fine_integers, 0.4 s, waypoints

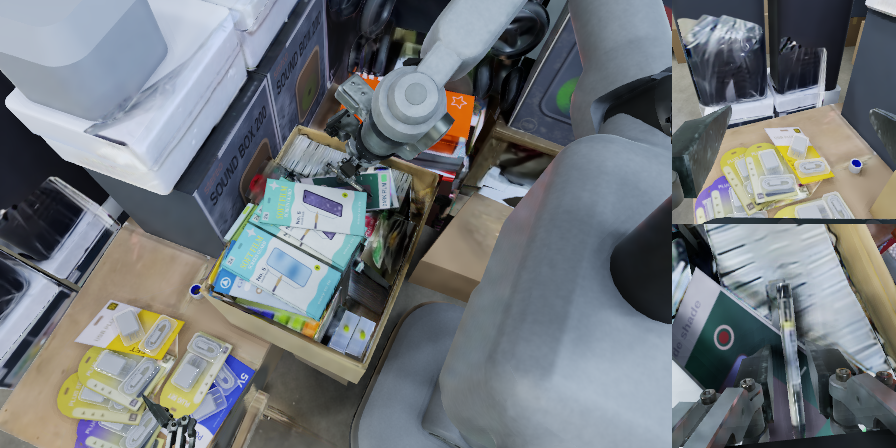R 365 -193 248, 34 -8 -94, -23 -97 0, 25. L 420 334 368, 93 -25 -26, -26 -97 0, 88. Camera 173 213 955, 20 -39 -90, -89 -46 0
36509,-19266,24753,30356,-3586,5419,2455,42012,33390,36850,23479,-3114,18071,8820

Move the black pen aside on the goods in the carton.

36552,-19375,24408,30333,-3552,5333,0,42012,33391,36850,23479,-3114,18072,8820
